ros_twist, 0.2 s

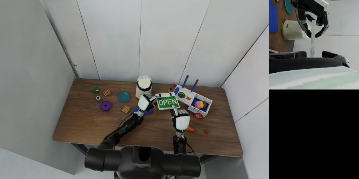R 354 -184 259, 84 50 -19, 17 9 98, 35, tips -43 127 170, -41 187 164, -32 123 99, -54 126 97, -74 129 93. L 429 -113 239, 36 -93 -2, 18 5 98, 8, tips 9 138 175, 12 168 171, 16 127 110, 35 129 106, 53 131 102. Camera -137 25 1165, 57 4 -82, 6 -100 0

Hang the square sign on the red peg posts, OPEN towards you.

right_twist: {linear: {x: -0.096, y: -0.082, z: 0.025}, angular: {x: 0.00, y: 0.13, z: 0.10}}
right_gripper: {position: 0.047}
right_thumb: {thumb_x: -0.001, thumb_y: -0.007, thumb_z: 0.001}
right_index: {index_x: -0.001, index_y: 0.006, index_z: 0.000}
right_middle: {middle_x: 0.000, middle_y: 0.000, middle_z: 0.000}
right_ring: {ring_x: 0.000, ring_y: 0.000, ring_z: 0.000}
right_little: {little_x: 0.000, little_y: 0.000, little_z: 0.000}
left_twist: {linear: {x: 0.000, y: 0.000, z: 0.000}, angular: {x: 0.00, y: 0.00, z: 0.00}}
left_gripper: {position: 0.000}
left_thumb: {thumb_x: 0.000, thumb_y: 0.000, thumb_z: 0.000}
left_index: {index_x: 0.000, index_y: 0.000, index_z: 0.000}
left_middle: {middle_x: 0.000, middle_y: 0.000, middle_z: 0.000}
left_ring: {ring_x: 0.000, ring_y: 0.000, ring_z: 0.000}
left_little: {little_x: 0.000, little_y: 0.000, little_z: 0.000}
